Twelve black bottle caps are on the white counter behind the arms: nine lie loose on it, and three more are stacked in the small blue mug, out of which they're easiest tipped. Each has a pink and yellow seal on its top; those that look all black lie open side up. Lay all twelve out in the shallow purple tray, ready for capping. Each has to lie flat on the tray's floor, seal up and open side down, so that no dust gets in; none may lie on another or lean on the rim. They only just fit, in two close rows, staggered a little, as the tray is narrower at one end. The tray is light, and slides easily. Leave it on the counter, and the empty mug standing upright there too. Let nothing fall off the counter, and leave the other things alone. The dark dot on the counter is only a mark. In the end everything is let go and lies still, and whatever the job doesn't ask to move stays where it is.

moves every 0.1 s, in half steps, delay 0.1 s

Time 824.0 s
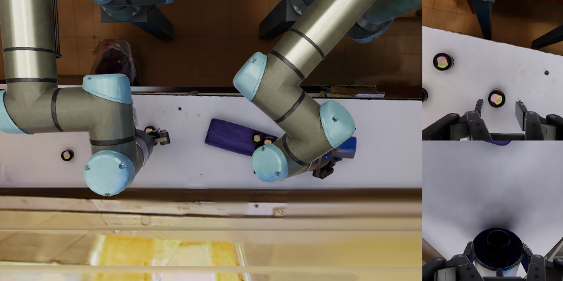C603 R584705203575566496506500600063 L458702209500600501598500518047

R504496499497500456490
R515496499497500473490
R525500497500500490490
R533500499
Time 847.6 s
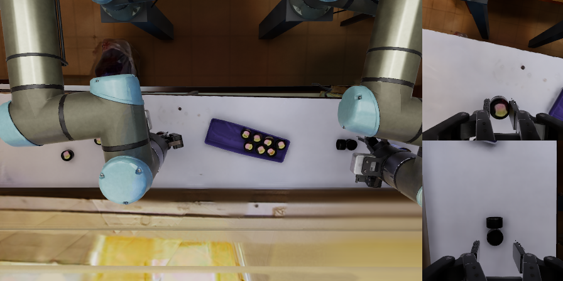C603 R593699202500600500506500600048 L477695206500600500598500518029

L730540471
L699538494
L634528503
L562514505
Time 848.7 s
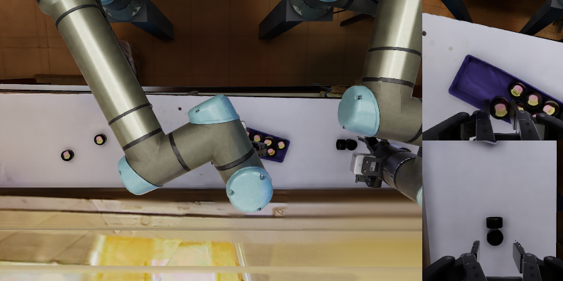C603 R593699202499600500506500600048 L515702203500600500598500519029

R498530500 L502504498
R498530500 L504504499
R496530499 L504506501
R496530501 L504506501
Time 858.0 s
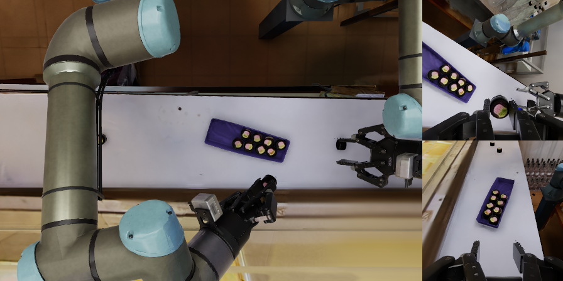C603 R580690203434575497497502600048 L529657193558573536569432524029

R561576492505510495500
R529536498502506498500
R508510500
hold
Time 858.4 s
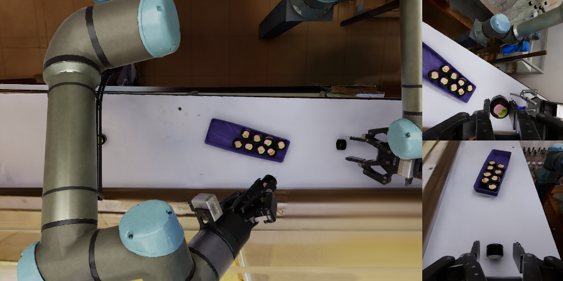C603 R587700203435576501502500600048 L529657193558573536569432524029

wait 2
L500504502500500502490
L498518508500500508490
L496540518498500518490
L494560527494500527490
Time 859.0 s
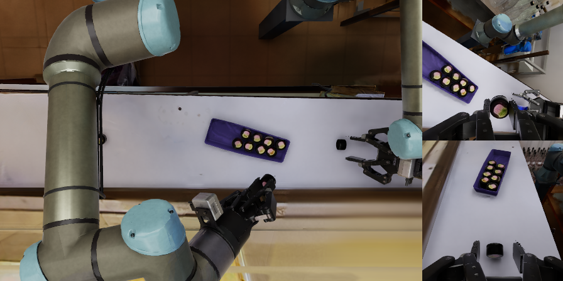C603 R587700203435576501502500600048 L528660194555575536572436525029

L489576534490502537490
L482588537488504540490
L476596540485506544490
L470600539481508543490
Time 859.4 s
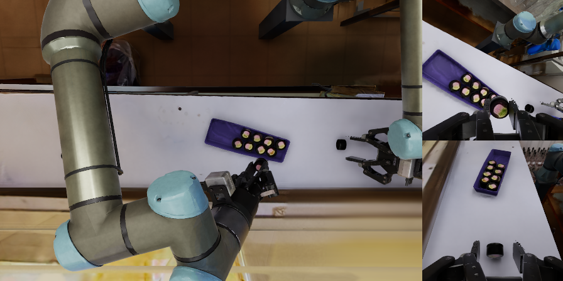C603 R587700202435576501502500600048 L526673199538587531585454527029

L467598540479512543490
L464594538476514540490
L464586536474514536490
L463576531474512529490
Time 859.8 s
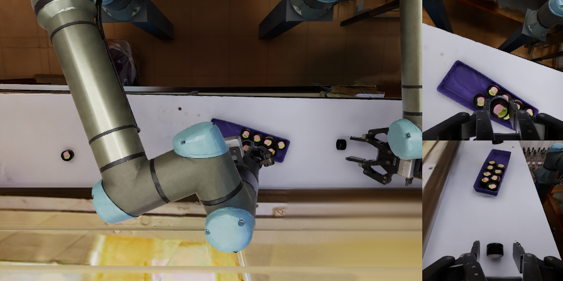C603 R587700202435576501502500600048 L520691206515598516595482524029

L468562526477512524490
L473544521482510517490
L485526513488506510490
L492510509495502505490
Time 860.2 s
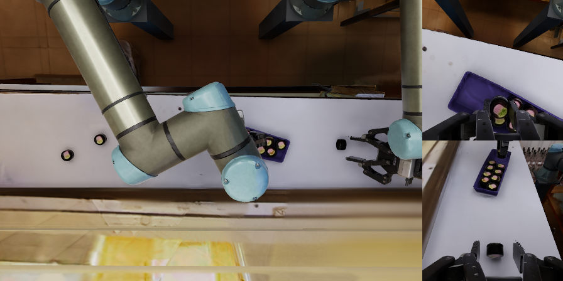C603 R587700202435576501502500600048 L514702210501600501598499519029

L499504504
hold
hold
hold
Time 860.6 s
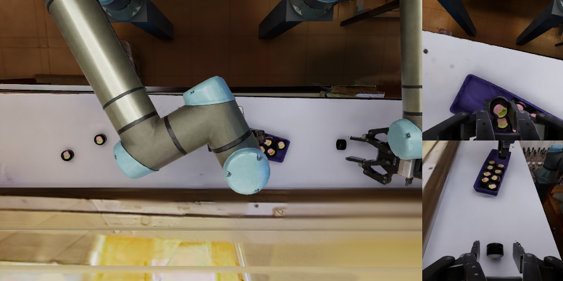C603 R587700202435576501502500600048 L513702210499600500598500519029

R500510500 L502504500
R500520500 L502510500
R500528500 L500514500
R500526500 L500514500
R500526500500498500500 L500516500
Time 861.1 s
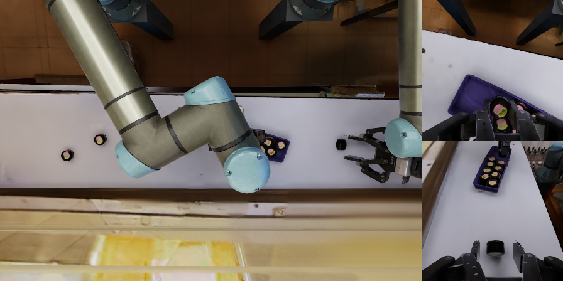C603 R587704202435576501502500600048 L514704210499600500598500519029

R500528500 L500520500
R498528500 L504518501
R498526500 L505510503
R500516500500498500460 L505502503
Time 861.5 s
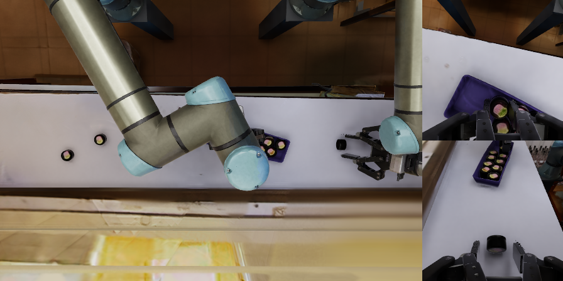C603 R587709202435576500501500600048 L514707210499600500598500519029

R500508502500500500460
R500500502500500500460 L500500500500500500514
R500498502500500500471 L500500500500500500508
R500498500500500498472 L500498500500500500510
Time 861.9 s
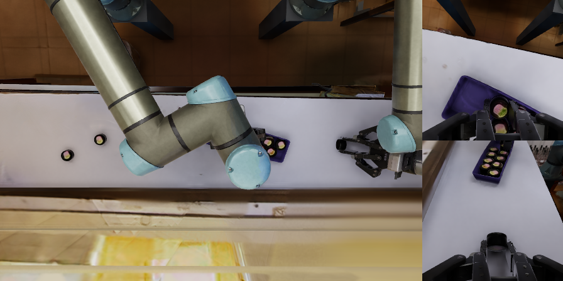C603 R587710202435576500501500600028 L514707211499600500598500519032

R500498500500500498472 L500498500500500500507
R500486500500500500472 L500486500500500500509
R500476502 L500472500500500500510
R461454502499500484490 L474450497500500498509
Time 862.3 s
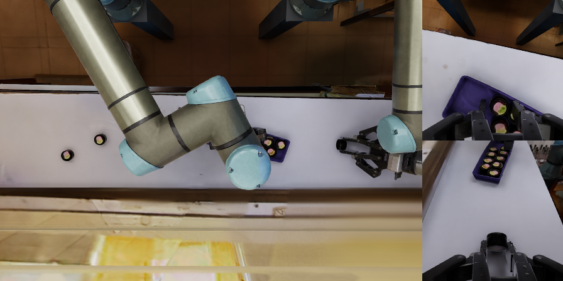C603 R587708202435576500500500600028 L514705211499600500598500519047

R424442503499500465490 L448440496
R395430503499500453490 L428430494
R398432502499500453490 L430430494
R398432502499500455490 L430430494
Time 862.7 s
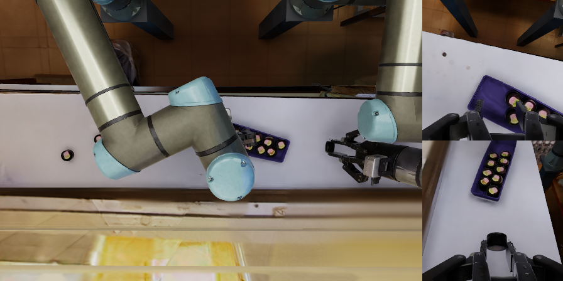C603 R572697203456590500501500600028 L504694210500600501598500519048

R397432504499500455490 L430430494
R436456503500500471490 L456454497
R471482500500500488490 L480478498
hold
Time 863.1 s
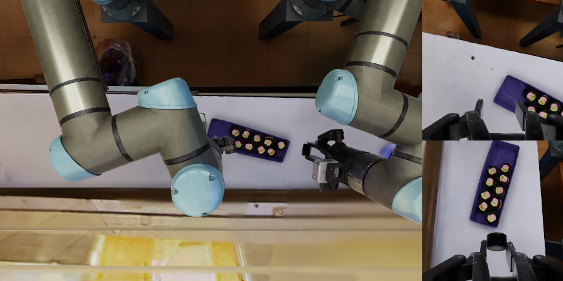C603 R559688204474597500501500600028 L495686209500600501598500519048

hold
hold
hold
L489500494
L457508473
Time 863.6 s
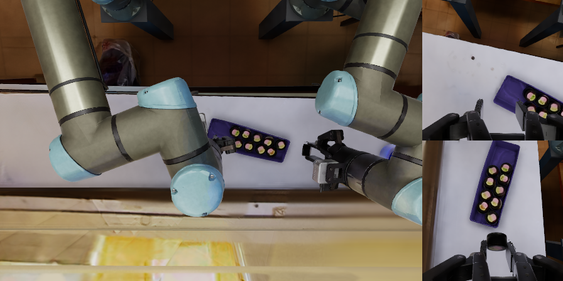C603 R559689203474597500501500600028 L495685209500600501598500519048

L409518447
L358528424
L317534418
L285540424
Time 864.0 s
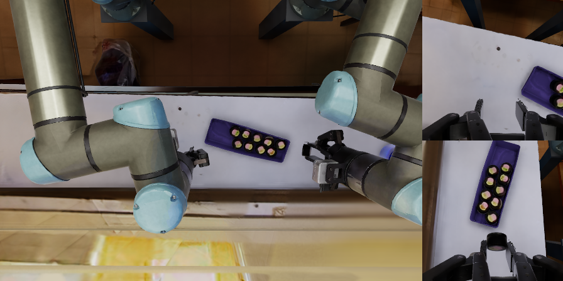C603 R559689203474597500501500600028 L477689199500600500598500519048

L265544440
L257544461
L263542482
L283540503
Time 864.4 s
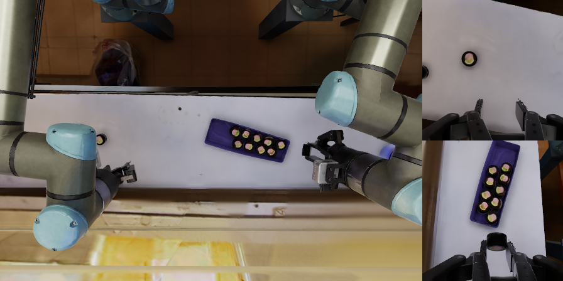C603 R559689203474597500501500600028 L429697188500600500598500519048

L315534517
L359528522
L413518517
L463508509
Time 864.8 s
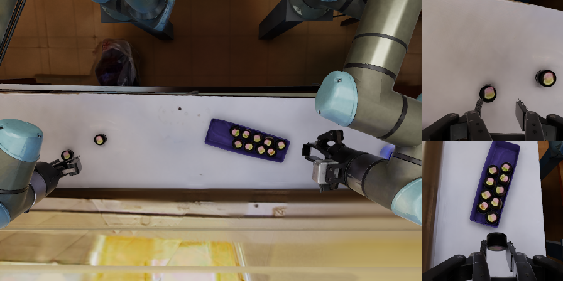C603 R559689203474597500501500600028 L402702191500600500598500519048

L491502502
hold
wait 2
R496504501503500496490
R484518501511498486490
